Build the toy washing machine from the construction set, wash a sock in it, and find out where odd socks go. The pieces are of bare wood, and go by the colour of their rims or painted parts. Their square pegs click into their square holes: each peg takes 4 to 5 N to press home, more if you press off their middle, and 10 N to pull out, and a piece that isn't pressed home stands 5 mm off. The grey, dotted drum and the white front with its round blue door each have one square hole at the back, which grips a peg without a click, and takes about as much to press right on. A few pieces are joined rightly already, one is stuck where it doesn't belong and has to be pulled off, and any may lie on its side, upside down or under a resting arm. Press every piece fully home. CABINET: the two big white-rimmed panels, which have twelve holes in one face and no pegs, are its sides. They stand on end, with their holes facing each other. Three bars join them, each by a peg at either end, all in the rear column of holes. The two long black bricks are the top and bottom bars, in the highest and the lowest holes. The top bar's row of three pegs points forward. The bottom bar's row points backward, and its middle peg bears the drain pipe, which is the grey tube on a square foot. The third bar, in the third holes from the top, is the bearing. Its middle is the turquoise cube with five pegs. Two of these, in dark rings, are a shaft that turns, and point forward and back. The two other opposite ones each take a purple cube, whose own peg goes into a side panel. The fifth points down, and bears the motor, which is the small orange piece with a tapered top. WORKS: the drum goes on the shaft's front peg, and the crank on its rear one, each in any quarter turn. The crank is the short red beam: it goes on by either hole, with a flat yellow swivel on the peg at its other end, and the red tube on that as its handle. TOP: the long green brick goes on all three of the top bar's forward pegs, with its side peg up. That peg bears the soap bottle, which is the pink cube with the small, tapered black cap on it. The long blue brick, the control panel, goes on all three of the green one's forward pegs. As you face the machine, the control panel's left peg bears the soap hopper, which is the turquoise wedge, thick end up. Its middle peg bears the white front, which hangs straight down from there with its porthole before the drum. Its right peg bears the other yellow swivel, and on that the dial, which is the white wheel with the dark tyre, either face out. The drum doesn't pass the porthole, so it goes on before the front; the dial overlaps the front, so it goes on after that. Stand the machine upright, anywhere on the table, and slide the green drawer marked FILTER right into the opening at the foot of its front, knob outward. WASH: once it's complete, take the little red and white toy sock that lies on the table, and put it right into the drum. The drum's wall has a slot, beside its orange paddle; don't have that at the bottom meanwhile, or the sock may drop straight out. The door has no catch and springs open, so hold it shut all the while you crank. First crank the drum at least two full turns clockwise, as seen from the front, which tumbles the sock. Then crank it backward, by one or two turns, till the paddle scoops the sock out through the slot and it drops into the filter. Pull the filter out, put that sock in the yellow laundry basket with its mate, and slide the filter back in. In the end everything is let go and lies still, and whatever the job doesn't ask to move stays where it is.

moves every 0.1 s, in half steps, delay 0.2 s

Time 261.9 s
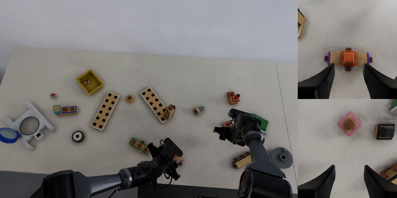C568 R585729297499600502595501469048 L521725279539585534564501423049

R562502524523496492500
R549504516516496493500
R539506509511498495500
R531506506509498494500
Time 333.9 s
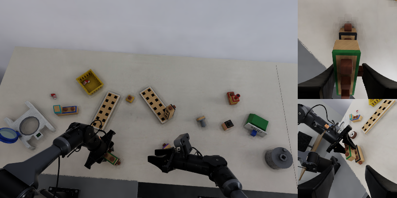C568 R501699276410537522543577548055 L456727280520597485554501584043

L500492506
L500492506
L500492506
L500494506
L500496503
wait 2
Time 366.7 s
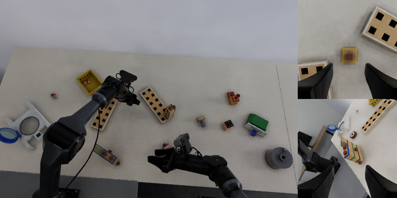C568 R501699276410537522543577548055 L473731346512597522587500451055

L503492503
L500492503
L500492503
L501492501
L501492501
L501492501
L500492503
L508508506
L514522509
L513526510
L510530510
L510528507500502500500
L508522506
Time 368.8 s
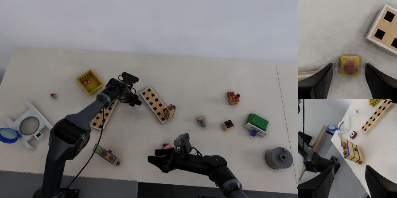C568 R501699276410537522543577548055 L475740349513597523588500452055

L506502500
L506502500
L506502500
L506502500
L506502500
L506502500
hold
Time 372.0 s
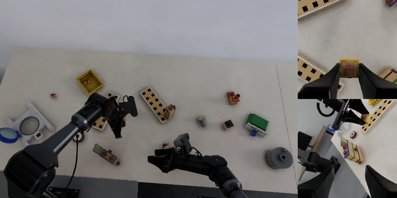C568 R501699276410537522543577548055 L470713309519598504515501401030

L467478365496576493490
L465482367494576491490
L472504391496562493490
L476526415496550493490
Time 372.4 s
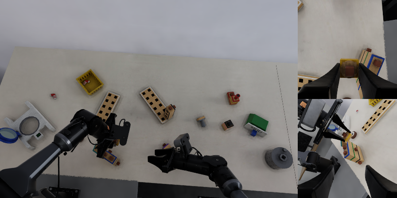C568 R501699276410537522543577548055 L465708288522597494472500404030

L487524449496528496490
L495512474497514497490
L503500492
L503496494
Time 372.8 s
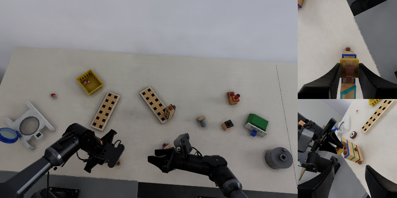C568 R501699276410537522543577548055 L461711275521597486448499415030

L502496493
L502498493
L502498493
L502498493
L502498493
L502496493
L502498493
L500498494
L500500494
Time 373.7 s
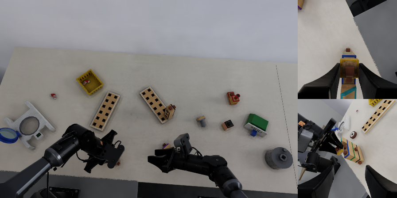C568 R501699276410537522543577548055 L461711275522597486447500415030

L499500496
L499500496
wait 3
L499504499
L499510501499498499490
L497512503
L499512504
L499514504
L499512504
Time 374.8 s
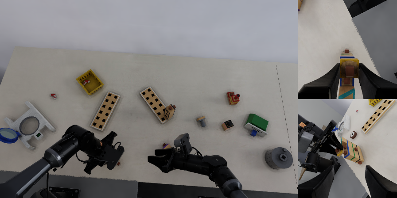C568 R501699276410537522543577548055 L461712274523596485447500415030

L500512503
L500510503
L500510503
L499508501
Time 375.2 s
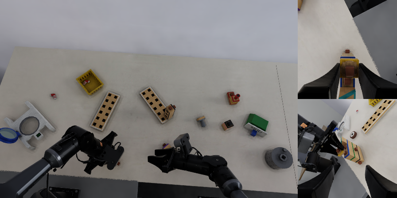C568 R501699276410537522543577548055 L461712274523596486447501415030

L499508501
L499508501
L499508501
L499508501
L499508501
L499506501
L499504501
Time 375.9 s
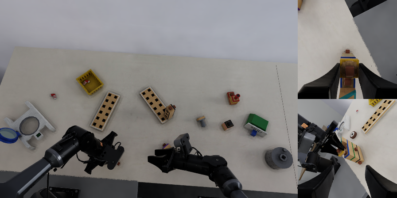C568 R501699276410537522543577548055 L461713274523596486447500415030

hold
hold
hold
hold
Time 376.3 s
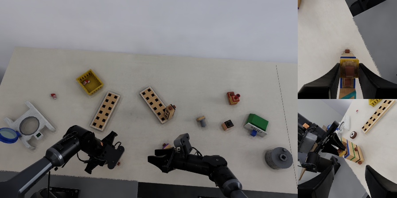C568 R501699276410537522543577548055 L461714274523596485447500415030

hold
L500500500501500501490
hold
L501502499
hold
L499504499
L499504499
L501504499
L501504499
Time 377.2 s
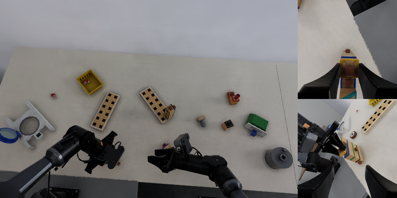C568 R501699276410537522543577548055 L461714275523596486448500415030

L501504499
L499506499
L499506499
L499506499
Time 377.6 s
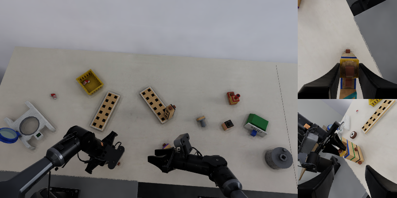C568 R501699276410537522543577548055 L461714275523596486448500415030

hold
hold
hold
hold
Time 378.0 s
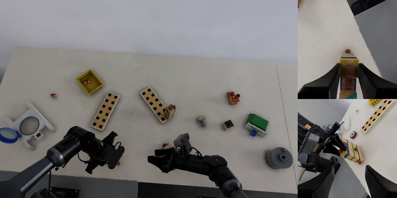C568 R501699276410537522543577548055 L461715275523596486448500415030

L496508496497502503490
L490516493497502506490
L492514494
L489518491497502506490
L487520490496502507490
L486522488496502507490
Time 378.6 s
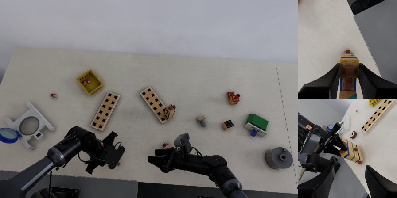C568 R501699276410537522543577548055 L461716275523596486448500415030

L485524487494502508490
L482528484493502510490
L480530483491502508490
L480528483491502508490
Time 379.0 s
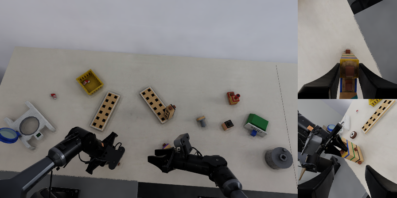C568 R501699276410537522543577548055 L461717274522596486448500415030

L480528483493502510490
L483526486493502510490
L483526486491502508490
L483526486493502507490
L482526484494502508490
L482526484494502508490
L483526486493502510490
L493514493496502504490
L501502501500500500490
L500502500500500500490
L504498501501500499490
L504498501
hold
L503500503501500499520
L503500503501500499520
L503498503501500499516
L503498500
hold
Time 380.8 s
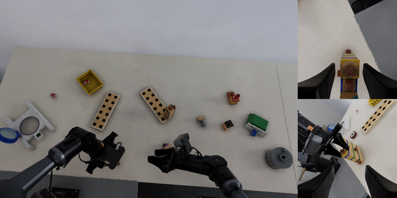C568 R501699276410537522543577548055 L461717275523596486448500415048

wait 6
L491468506500500500507
L483438511500498500507
L514420543509486492500
L543420570519476485500
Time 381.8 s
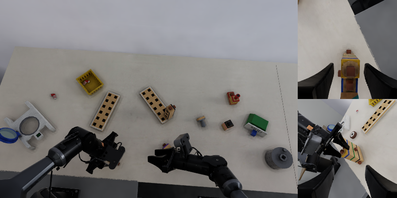C568 R501699276410537522543577548055 L461715275523596486448500415053

L576438593522460479500
L595454606520448475500
L609476612513438470500
L616488611506432466500
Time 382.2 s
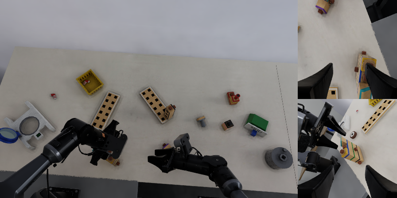C568 R501699276410537522543577548055 L469704286532595498460512409055

L617498604501430463500
L617506598499430462500
L615512592495432460500
L613514588492432457500
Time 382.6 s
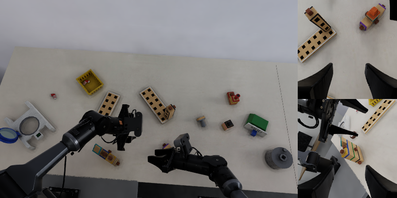C568 R501699276410537522543577548055 L487704303544588516497519402055

L606512578491436456500
L601510572492440455500
L585508559494448459500
L573504552494456462500
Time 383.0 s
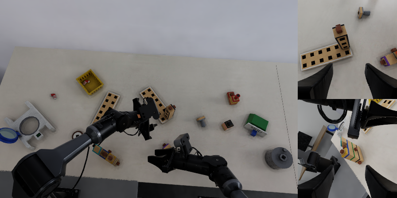C568 R501699276410537522543577548055 L505710315553580530535511407055

L546496536496472476500
L525488523499484484500
L511484514502492493500
L507484510504496496500
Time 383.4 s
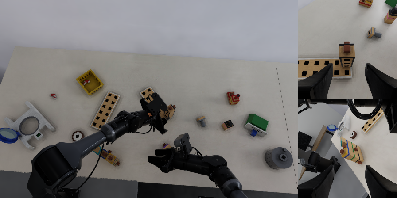C568 R501699276410537522543577548055 L515713322557572538555500417055

L507484510504498496500
L506486509
L504486510
L504486510
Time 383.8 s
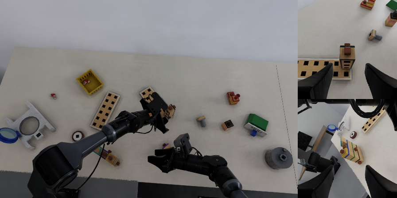C568 R501699276410537522543577548055 L516713322557572539557499418055

L504486510
L504486510
L504486510
L504486510
L504486510
L504486510
L503488509
L501492507
